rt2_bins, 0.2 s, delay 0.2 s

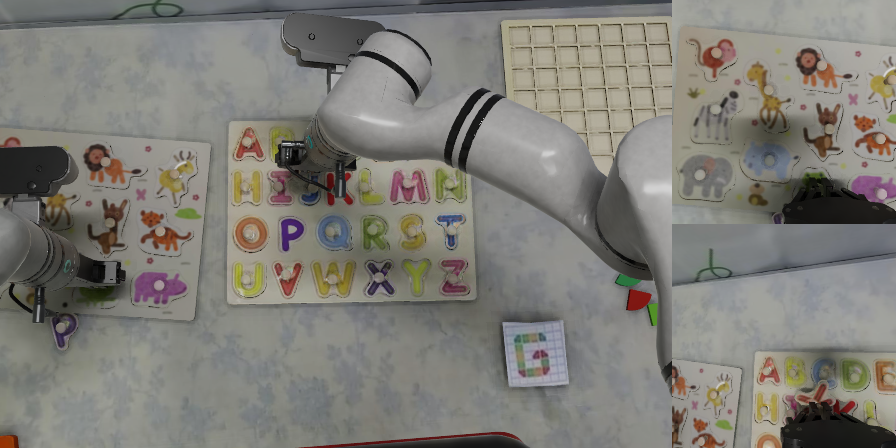R 399 22 48, 11 19 -98, -7 -98 -20, 10. L 289 284 19, 1 0 -100, -6 -100 0, 10. Camera 158 11 867, 20 -2 -98, -8 -100 0

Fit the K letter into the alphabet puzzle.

0 127 127 128 134 145 49 243 127 128 128 129 128 128 173
